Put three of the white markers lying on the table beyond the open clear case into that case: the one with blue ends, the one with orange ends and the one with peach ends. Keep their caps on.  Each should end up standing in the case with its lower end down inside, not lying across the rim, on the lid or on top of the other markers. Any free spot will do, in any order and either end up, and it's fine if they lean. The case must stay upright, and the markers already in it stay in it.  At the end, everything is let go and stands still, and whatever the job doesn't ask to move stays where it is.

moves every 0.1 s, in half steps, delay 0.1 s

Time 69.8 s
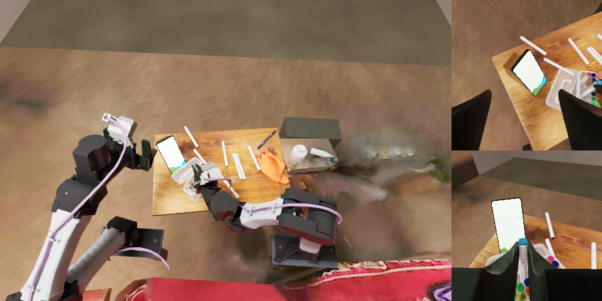C562 R469696342453493588588508547009 L434671348532541586594500465083

R500518498
R500518498
R498518498
R498516500
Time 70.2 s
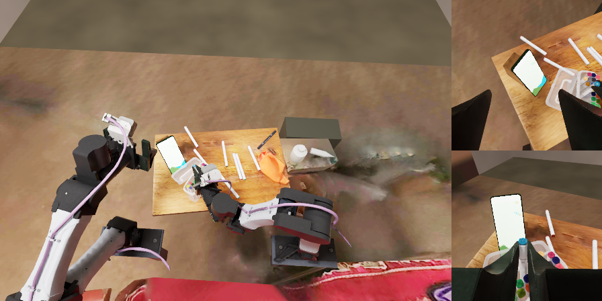C562 R469698342453493588588508547009 L434671348532541586594500465083

R498520498
R500520498
R500518498
R500520498
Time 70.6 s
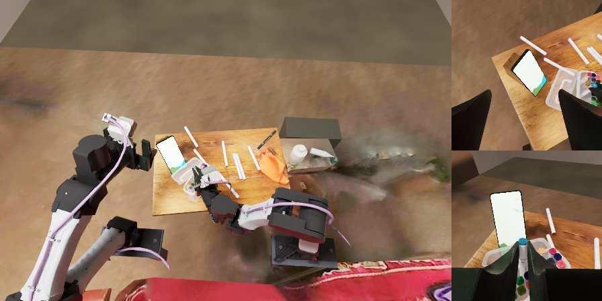C562 R469701342453493588588508547009 L434671348532541586594500465083

R498518498
R498518498
R500514500
R500508500
